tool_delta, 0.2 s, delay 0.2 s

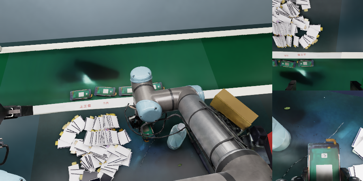R 42 902 361, 8 97 -25, -95 0 -30, 55. L -360 573 279, -5 88 47, -99 0 -10, 88. Camera 1000, 0 85 53, 100 0 0

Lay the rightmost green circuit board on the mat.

R529519512499500502484
